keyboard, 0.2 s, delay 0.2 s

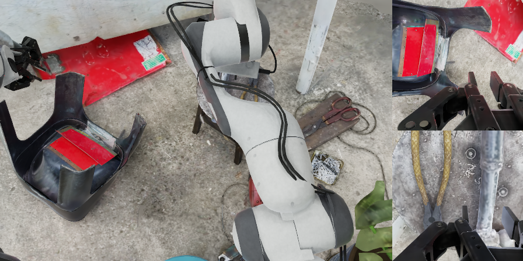R 91 894 592, 3 100 1, -98 3 21, 45. L -406 798 530, 12 95 29, 36 -31 88, 24. Camera 1226, 0 91 42, 100 0 0

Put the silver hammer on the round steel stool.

R> d2 r3 s7
